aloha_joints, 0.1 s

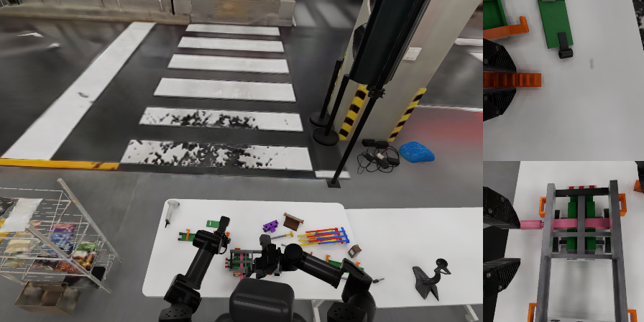R joints -47 -39 72 -103 -139 29 -68, 337 -32 118, 0 27 -96, -3 -96 -27, 38. L joints -34 9 -28 -65 22 58 3, 578 115 20, 48 -17 -86, -34 -94 0, 19. Camera -95 78 1398, 69 -4 -72, -2 -100 3
[-0.594, 0.155, -0.481, -1.138, 0.386, 1.021, 0.044, 0.19, -0.812, -0.673, 1.252, -1.805, -2.424, 0.502, -1.184, 0.37]

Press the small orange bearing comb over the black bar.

[-0.594, 0.155, -0.481, -1.138, 0.386, 1.020, 0.044, 0.00, -0.817, -0.748, 1.230, -1.845, -2.449, 0.535, -1.174, 0.38]
